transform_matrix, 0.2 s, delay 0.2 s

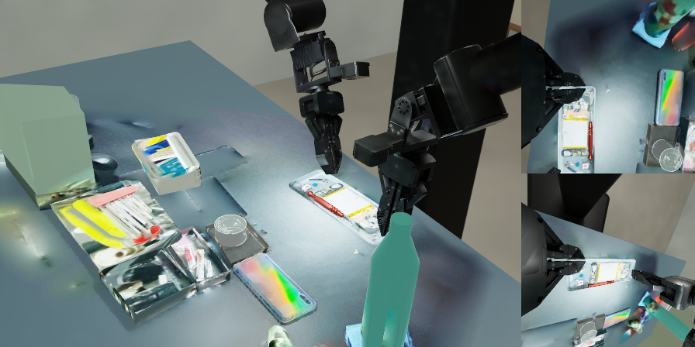R 65 5 21, 18 57 -80, 95 12 30, 2. L 96 231 20, 14 2 -99, 13 -99 0, 5. Camera 769 901 733, -43 -72 -54, -86 51 1
right matrix: -0.264 0.948 0.179 0.065 0.810 0.117 0.574 0.005 0.523 0.297 -0.799 0.021; gripper: 0.002
left matrix: 0.981 0.130 0.141 0.096 0.129 -0.992 0.019 0.231 0.142 -0.001 -0.990 0.020; gripper: 0.005

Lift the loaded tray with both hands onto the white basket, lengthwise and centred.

right matrix: -0.265 0.948 0.179 0.066 0.809 0.118 0.576 0.006 0.524 0.297 -0.798 0.035; gripper: 0.000
left matrix: 0.982 0.130 0.140 0.096 0.128 -0.992 0.019 0.231 0.142 0.000 -0.990 0.034; gripper: 0.000
